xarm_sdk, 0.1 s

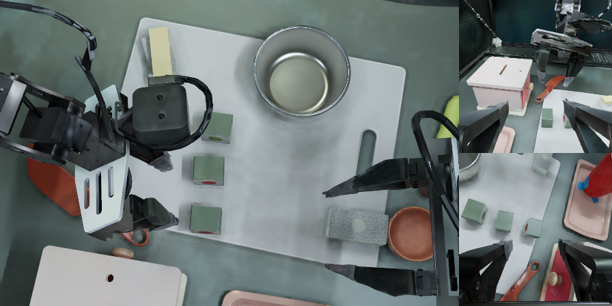R 41 -101 119, 7 59 -81, 92 27 28, 59. L 65 73 206, 14 -96 -26, -99 -15 1, 59. Camera 152 -10 778, -24 -5 -97, -17 99 -1
right.set_servo_cartesian([40.9, -101.2, 118.8, 161.0, -31.3, 116.5])
right.set_gripper_position(850)
left.set_servo_cartesian([64.9, 72.5, 206.3, 177.1, -74.8, -78.7])
left.set_gripper_position(850)

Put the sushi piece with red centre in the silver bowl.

right.set_servo_cartesian([36.0, -84.5, 110.8, 159.7, -18.8, 132.7])
